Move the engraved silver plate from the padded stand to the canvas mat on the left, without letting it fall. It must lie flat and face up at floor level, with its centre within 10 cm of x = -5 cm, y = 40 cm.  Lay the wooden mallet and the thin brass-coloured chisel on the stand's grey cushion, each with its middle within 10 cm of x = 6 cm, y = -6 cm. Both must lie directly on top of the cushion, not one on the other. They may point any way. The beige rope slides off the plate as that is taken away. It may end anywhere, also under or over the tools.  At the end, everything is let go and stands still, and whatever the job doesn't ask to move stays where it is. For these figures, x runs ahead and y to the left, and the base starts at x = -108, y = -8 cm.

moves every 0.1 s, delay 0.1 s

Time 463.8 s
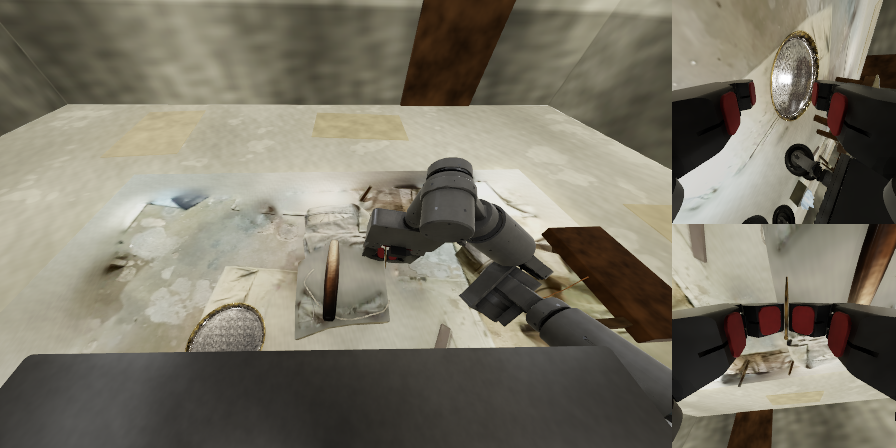C548 R543654351499595530401495514001e594591305 L363723266541565564537424554106e347613242 E500548

R489501502501497499500
R487501503501497499500e488501498
R486500503500497499500
R486500503500497499500
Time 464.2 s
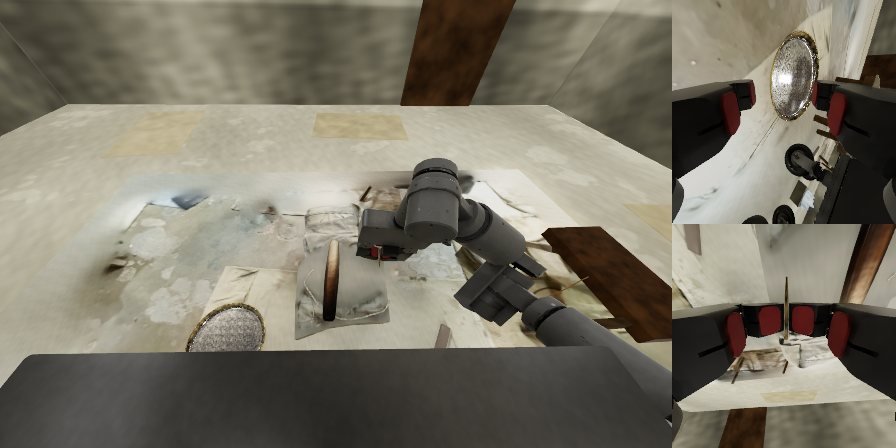C548 R538654352500595531400497509001e590590305 L363723266541565564537424554106e347613242 E500548

R485501502500497499500
R486501502501497499500
R489500502
R489502503500497500500
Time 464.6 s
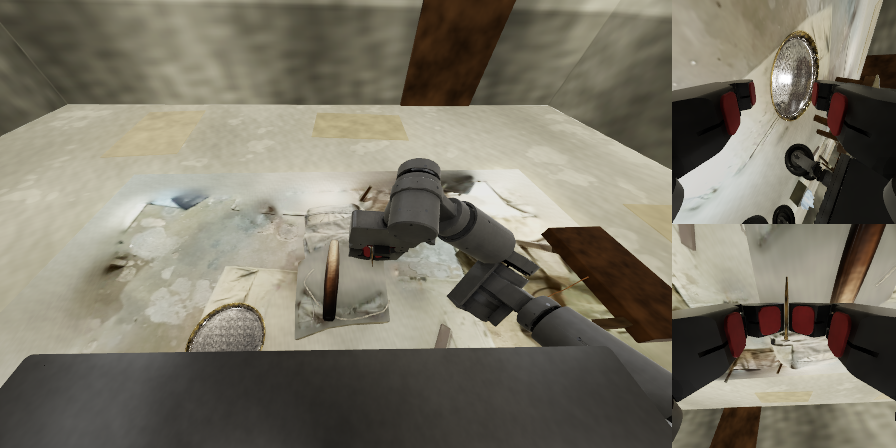C548 R533654353500595531400498505001e586589305 L363723266541565564537424554106e347613242 E500548

R488504503500496499500
R487505503501497499500e488502496
R486505503501497499500e488503496
R486505503500496499500
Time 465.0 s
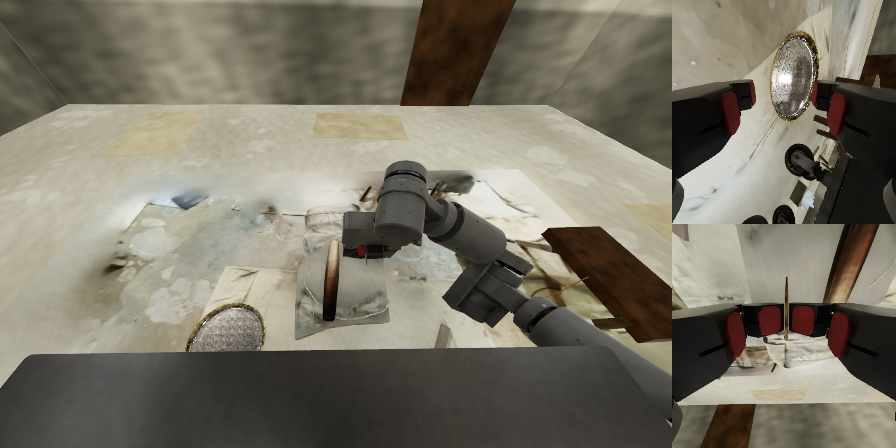C548 R528656355499595532400499501001e582588305 L363723266541565564537424554106e347613242 E500548

R489504502500497499500
R494508502
R497510502
R498510503
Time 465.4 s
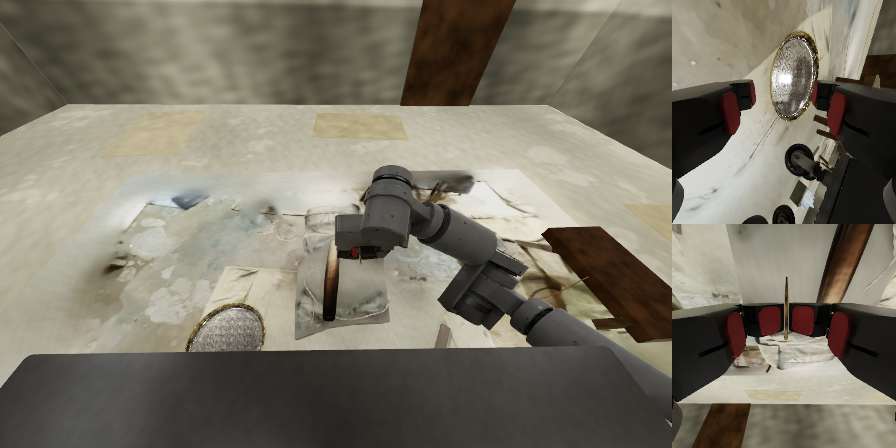C548 R524658355499595533400500498001e580588304 L363723266541565564537424554106e347613242 E500548

R498510502
R498509501
R499505501
R500505501
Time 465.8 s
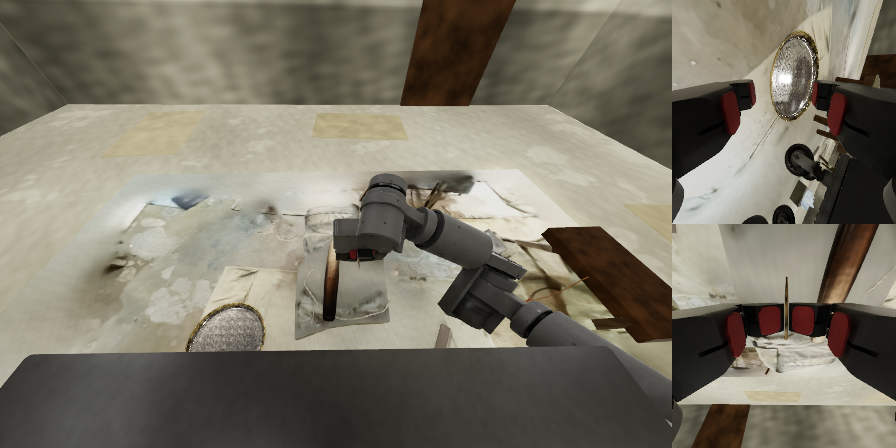C548 R523662356499595532400500498001e580590303 L363723266541565564537424554106e347613242 E500548

R500507501
R500508501
R500506501
R500505501
